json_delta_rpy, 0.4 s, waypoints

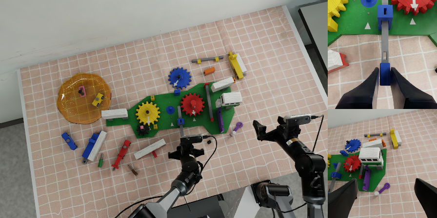R 253 -318 258, 73 2 -69, -10 -99 -13, 90. L 272 -24 50, 50 -10 -86, -17 -99 1, 17. Camera 167 97 1180, 25 -7 -97, -27 -96 0

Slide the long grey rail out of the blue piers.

{"right": {"rotation": {"roll": 0.1, "pitch": 0.1, "yaw": 0.0}, "grip": 0.88}, "left": {"position": {"x": -15.9, "y": 1.6, "z": 1.0}, "rotation": {"roll": 0.7, "pitch": 0.4, "yaw": -0.3}, "grip": 0.00}}
